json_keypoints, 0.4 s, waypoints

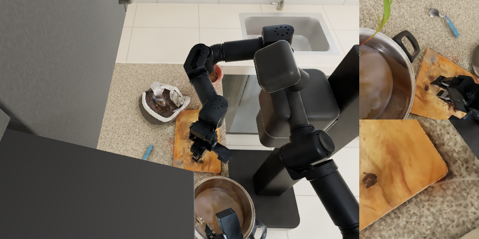R 306 118 55, 1 0 -100, 58 82 1, 40. L 273 432 245, 22 -60 -77, -94 -35 1, 41. Camera 383 551 1054, 1 -53 -85, -100 -2 0
{"right": {"points": [305.1, 117.1, 174.6, 288.7, 92.8, 54.4, 323.5, 142.3, 54.9]}, "left": {"points": [246.9, 505.0, 336.6, 244.6, 421.8, 245.0, 301.5, 443.0, 244.5]}}

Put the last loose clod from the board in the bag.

{"right": {"points": [296.6, 126.7, 155.4, 279.3, 101.6, 35.3, 314.6, 151.7, 35.4]}, "left": {"points": [246.8, 504.9, 336.5, 244.9, 421.7, 244.9, 301.2, 442.6, 244.5]}}
